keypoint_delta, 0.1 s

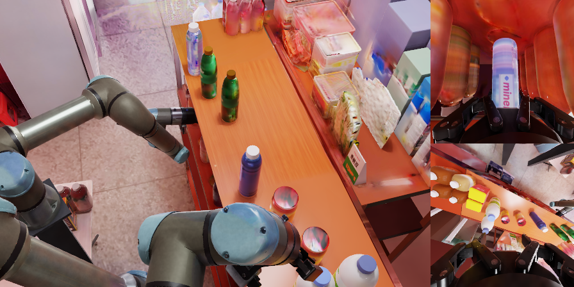R 148 734 302, 37 87 31, -62 -2 78, 88. L 9 1383 1181, 94 23 25, -26 0 97, 60. Camera 1539, 0 80 59, 100 0 0

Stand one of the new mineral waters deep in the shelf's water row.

L515504504510500462490500538
